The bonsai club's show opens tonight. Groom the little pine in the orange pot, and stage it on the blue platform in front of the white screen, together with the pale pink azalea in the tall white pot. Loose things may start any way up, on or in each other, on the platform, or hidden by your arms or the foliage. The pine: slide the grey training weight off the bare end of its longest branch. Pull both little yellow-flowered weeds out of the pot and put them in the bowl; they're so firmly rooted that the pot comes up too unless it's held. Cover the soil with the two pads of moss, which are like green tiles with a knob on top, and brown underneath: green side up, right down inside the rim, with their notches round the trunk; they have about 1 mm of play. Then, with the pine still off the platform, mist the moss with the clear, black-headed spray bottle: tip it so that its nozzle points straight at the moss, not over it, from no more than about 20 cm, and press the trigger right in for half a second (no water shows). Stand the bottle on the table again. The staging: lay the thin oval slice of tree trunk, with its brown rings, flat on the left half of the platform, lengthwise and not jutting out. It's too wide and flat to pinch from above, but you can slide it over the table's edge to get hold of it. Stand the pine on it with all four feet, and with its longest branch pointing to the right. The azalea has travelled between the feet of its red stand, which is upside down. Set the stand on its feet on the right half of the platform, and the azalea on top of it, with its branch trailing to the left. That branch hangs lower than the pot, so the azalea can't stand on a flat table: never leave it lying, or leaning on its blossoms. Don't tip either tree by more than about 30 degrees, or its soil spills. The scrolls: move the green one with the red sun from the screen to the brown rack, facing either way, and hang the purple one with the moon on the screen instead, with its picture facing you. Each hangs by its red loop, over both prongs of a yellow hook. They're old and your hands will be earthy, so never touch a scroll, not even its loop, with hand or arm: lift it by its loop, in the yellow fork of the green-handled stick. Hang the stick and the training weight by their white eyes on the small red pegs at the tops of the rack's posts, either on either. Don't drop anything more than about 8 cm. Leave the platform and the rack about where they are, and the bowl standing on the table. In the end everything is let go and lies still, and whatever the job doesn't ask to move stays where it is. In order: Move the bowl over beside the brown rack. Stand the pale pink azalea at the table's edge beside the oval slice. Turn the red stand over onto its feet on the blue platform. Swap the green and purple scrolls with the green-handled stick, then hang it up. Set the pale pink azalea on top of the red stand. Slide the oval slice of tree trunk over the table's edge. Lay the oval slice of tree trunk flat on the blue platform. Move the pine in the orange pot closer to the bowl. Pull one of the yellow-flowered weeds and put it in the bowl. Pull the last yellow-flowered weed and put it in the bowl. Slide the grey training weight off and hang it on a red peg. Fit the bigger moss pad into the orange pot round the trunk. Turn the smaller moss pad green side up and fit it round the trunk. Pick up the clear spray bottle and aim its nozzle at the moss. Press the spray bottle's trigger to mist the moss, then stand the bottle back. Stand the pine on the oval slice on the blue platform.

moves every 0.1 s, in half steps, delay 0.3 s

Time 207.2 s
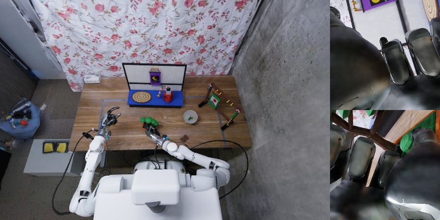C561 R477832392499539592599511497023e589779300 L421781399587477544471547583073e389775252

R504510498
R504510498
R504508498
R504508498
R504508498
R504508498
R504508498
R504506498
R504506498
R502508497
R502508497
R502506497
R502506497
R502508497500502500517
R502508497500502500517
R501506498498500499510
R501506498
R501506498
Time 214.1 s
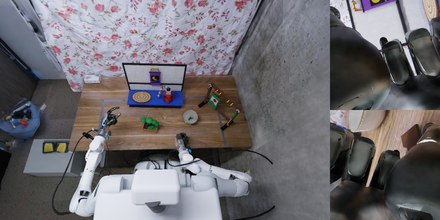C561 R544835371558564551566500425052e612763280 L421781399587477544471547583073e389775252

R506500506
R499496504
R499496504
R499498504
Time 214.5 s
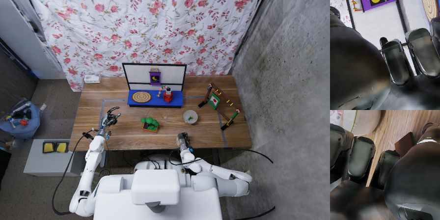C561 R547839374558564550566500425052e612763280 L421781399587477544471547583073e389775252

R499498504
hold
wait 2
R500500500499502502463
R500500500499502502463
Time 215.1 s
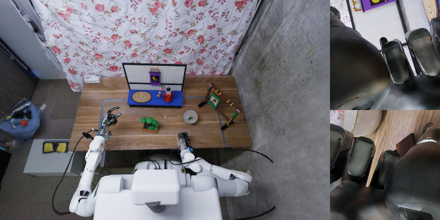C561 R547839374558564550566500425052e612763280 L421781399587477544471547583073e389775252

R500498500500500500488
R500498500500500500491
R500498500500500500491
R500500500500500500491
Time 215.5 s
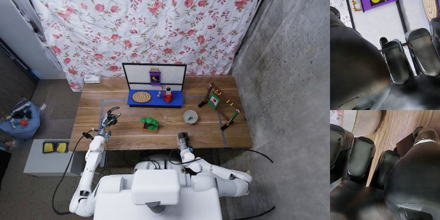C561 R547839374558565550565500424029e612763280 L421781399587477544471547583073e389775252

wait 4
R498480499 L494506484493496496466
R496460499 L489514469486494489466
R452466500499500516490 L484528440473490480489
R414484497496500531490 L479538419461488472500
R390492493497500538490 L480548399454488468500
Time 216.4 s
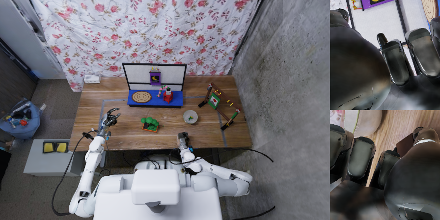C561 R547837374558565549565499424029e612763280 L420781397585476546471550581046e389774249

R387494494497500538490 L480554392452486464500
R387496491497500538490 L482558388450486463500
R389498490496500536490 L481558390450486463500
R388498489496500536490 L484560392450486463500
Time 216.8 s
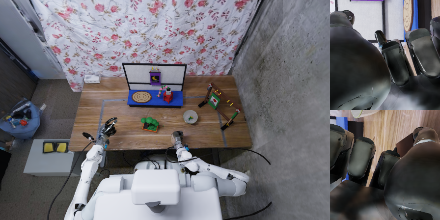C561 R531833373544576548564512424029e608767281 L415787382575472560479576562039e390767234

R387498491498500537490 L489562395450486463500
R388500492498502537490e435552479 L506568411453488462500
R389504487496502536490e431550477 L519574427455488463500
R390504486496500536490 L542578461454490461500
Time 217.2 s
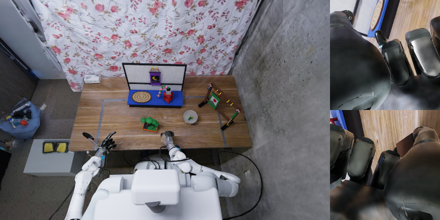C561 R508831372522586547559527424029e599778279 L413797362560475576500595531039e393758219

R389502487497500534490 L560582492453490458500
R389502487497502534490 L567570515460492462500
R387502484497500534490 L562560526465492465500
R388504485498500532490 L546542525474494474500
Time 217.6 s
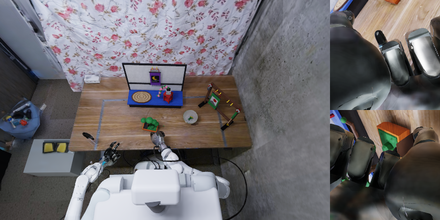C561 R485830371500589546550540423029e585787276 L418812350546488588529596499039e393754216

R388506485499502531490 L532528521485498483500
R390506486499502531490 L513512513494500491500
R391506484499500531490 L504504505e482490512
R417506489499500523490 Le481484507
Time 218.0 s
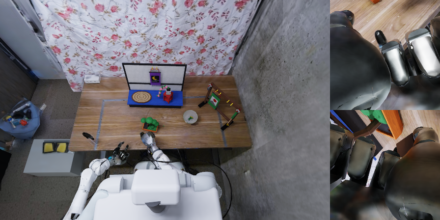C561 R462829370479586546538551423029e570793274 L430823353540498592550584480039e390760225

R438506489499502516490 L501504496
R471506493498502506490 L502504497
R488506492
R498504496
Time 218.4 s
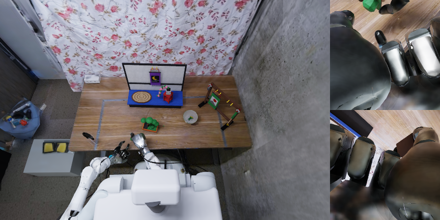C561 R444828368464580547528558423029e556795272 L430824355539499592552582479039e387760228

hold
hold
hold
L505502515504500505500
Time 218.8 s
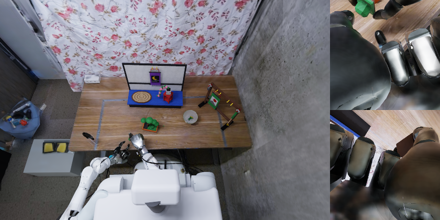C561 R441829368462580547526558423029e552795271 L431824354540499592552582478039e387760228

L511502531507500507500
L519496541510502507500
L519492544513502506500
L519490534508500503500
L517490521
L511492512e491498511
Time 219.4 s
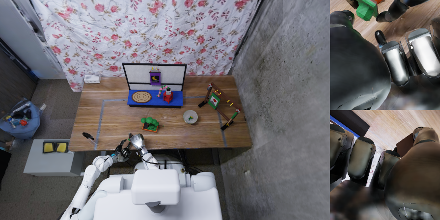C561 R441829368462580547526558423029e552795271 L432826358540498592549585481039e387762231

L506494506e491494506
L502496501
hold
hold
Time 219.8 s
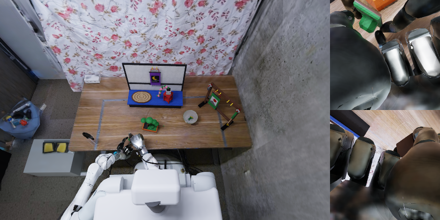C561 R441829367462580547526558423029e552795271 L435824363540495592548586484039e387765234

L503498499502500501467
L500498500502500501467
L500498500500500500491
L502498501500500500491
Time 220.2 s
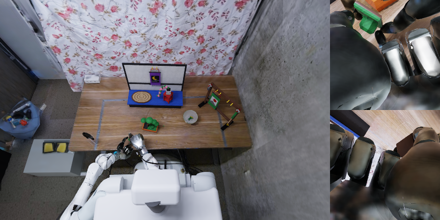C561 R441829367462580547526558423029e552795271 L435824363540495592548586484028e387764234

L502498501500500500491
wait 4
R502502501500500500525
R502500501500500500525
R501500503500500500514
hold
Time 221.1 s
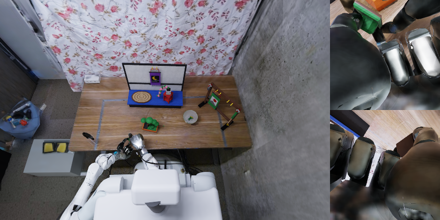C561 R440829367462580547526558423032e552795271 L435824363540496592547587484018e387764234

hold
hold
hold
hold
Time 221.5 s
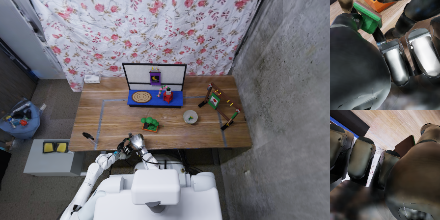C561 R441829368462580547526558422048e552795271 L435824363540495592547587484018e387764234

hold
R509480487
R518460476
R522450466
R523450465
R512470477
R500490488
R499502494
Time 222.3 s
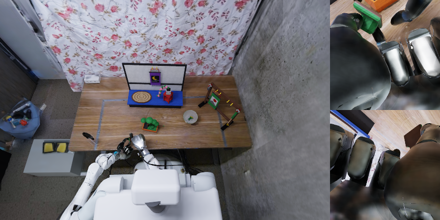C561 R445822364462580547526558423048e556795269 L435824363540495592547587484018e387764234

R499502494
R499502494
R498502496
hold
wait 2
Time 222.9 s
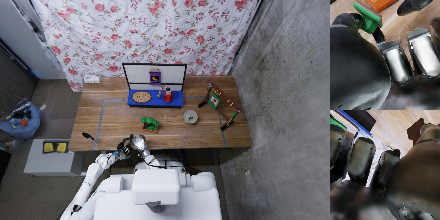C561 R446819362462580547526558423048e559795267 L435824363540495592547587484018e387764234

R517500496499502502500
R534500496499506502500
R567502496497514501500 L502498504505504508490
R588500493496518499500 L506496509511506517490
R598502489493518500500 L517488518519512529490
R598500489494518501500 L525484521524516540490
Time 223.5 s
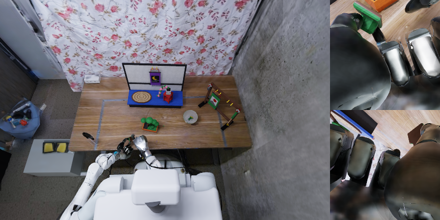C561 R450819361463580547523557421048e561794265 L435824363540495591546587484018e387764234

R577500495496514499500 L530480527528518545490
R555502495496510499500 L534480529531520548490
R529498500 L534480532532522550490
R511498502 L536484533531522548490
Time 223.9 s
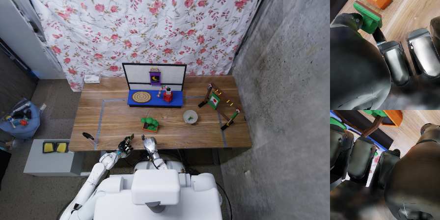C561 R468820359468582548514554417048e570792258 L437823367549494587521598495018e386765236

R503498502 L536488533531520548490
R503498502 L533490533532520550490
R503498502 L530494534532520550490
R502498504 L528498535529518550490
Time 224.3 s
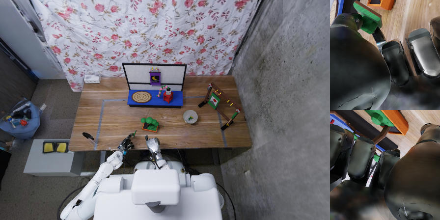C561 R473820358470583548511553416048e572791256 L441821372562496578489598514018e386767241

R502500504 L528502535529518550490
L526502536531520551490
L524506537531520551490
L524506537531518551490
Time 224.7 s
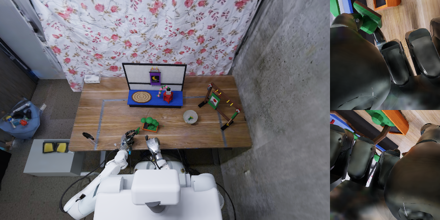C561 R473820358470582548511553416048e572791256 L448820379574507567454578542018e386771249

L524508537531518551490
L523510539531518551490
L520512539531518551490e518522538
L521512537532518550490e521522537
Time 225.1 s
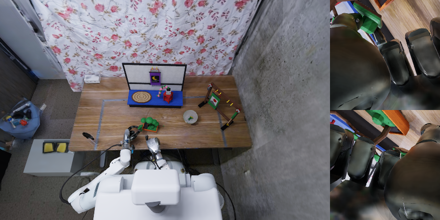C561 R473820358470582548511553416048e572791256 L453822386577522559438544565018e387774258

L520516532528516545490
L516516530527516544490
L509508527521512533490
L505504522515506521490
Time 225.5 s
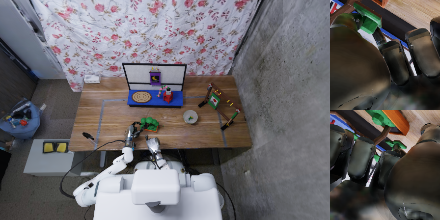C561 R473820358470582548511553416048e572791256 L458824391575536556438507578018e390778264

L504500512508502510490e511508505
L501500506e509506497
hold
hold
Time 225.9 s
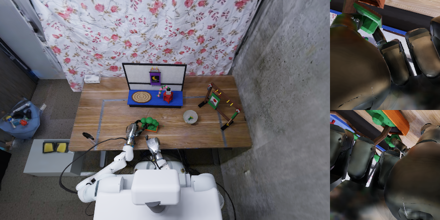C561 R473820358470582548511553416048e572791256 L461827396569546555447480583018e391779271

hold
hold
hold
hold
